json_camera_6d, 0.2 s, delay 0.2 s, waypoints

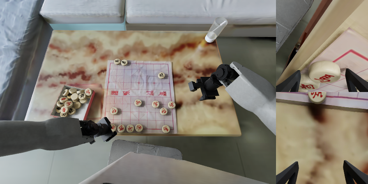R 332 9 735, -15 42 89, -9 -91 41, 67. L -148 208 780, 30 20 93, -56 -76 34, 67. Base. Head 8 68. Camera 822, 0 -38 -93
{"right": {"position": [0.332, 0.009, 0.735], "rotation": [-0.985, 0.018, -0.170, -0.087, -0.907, 0.413], "gripper": 0.067}, "left": {"position": [-0.148, 0.208, 0.780], "rotation": [-0.772, 0.624, 0.118, -0.559, -0.756, 0.341], "gripper": 0.067}, "base": [0.000, 0.000, 0.000], "head": [0.139, 1.192]}

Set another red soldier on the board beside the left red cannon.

{"right": {"position": [0.332, 0.009, 0.735], "rotation": [-0.985, 0.022, -0.171, -0.093, -0.905, 0.415], "gripper": 0.068}, "left": {"position": [-0.154, 0.199, 0.754], "rotation": [-0.773, 0.625, 0.108, -0.563, -0.755, 0.337], "gripper": 0.068}, "base": [0.000, 0.000, -0.001], "head": [0.139, 1.192]}
